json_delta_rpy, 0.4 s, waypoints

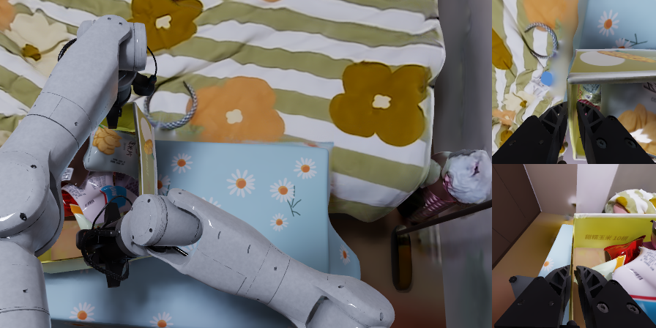R 264 296 140, -14 70 -70, 98 18 -1, 8. L 562 309 144, -1 29 -96, -98 -18 -4, 9. Camera 144 -7 1037, 34 2 -94, 7 -100 0

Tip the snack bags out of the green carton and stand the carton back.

{"right": {"position": {"x": 26.0, "y": -88.5, "z": 40.0}, "rotation": {"roll": -14.8, "pitch": -3.5, "yaw": 7.2}, "grip": 0.00}, "left": {"position": {"x": 24.0, "y": -58.5, "z": 50.0}, "rotation": {"roll": -15.4, "pitch": -3.6, "yaw": 7.1}, "grip": 0.00}}
